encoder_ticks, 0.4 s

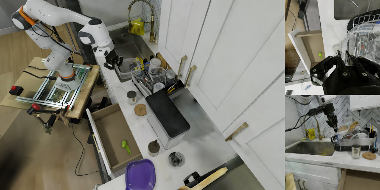R joints -10 -25 -1 -132 -2 124 49, 490 -96 236, 26 -8 -96, 83 53 18, 18. Camera 796 -838 1092, -10 55 -83, 98 18 -1
1936,1762,2042,549,2020,3463,2602,18

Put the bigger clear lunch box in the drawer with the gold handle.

1934,1831,1945,640,2056,3361,2458,0
